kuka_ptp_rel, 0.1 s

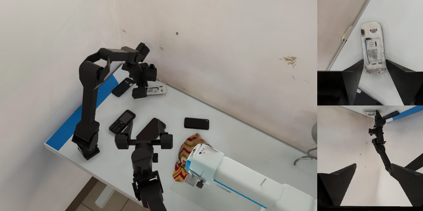R joints 70 57 21 36 20 177, 174 68 253, 65 76 1, -76 65 -6, 86. L joints 22 114 72 -40 16 63, 370 328 16, 22 -21 -95, -67 -75 1, 50. Camera -138 -379 1133, 37 44 -82, 77 -63 0

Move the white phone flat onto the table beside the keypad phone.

R: GRIP(85.5)
L: PTP_REL {A1 0.23, A2 -0.53, A3 0.47, A4 -1.07, A5 0.04, A6 0.28}
L: GRIP(44.4)
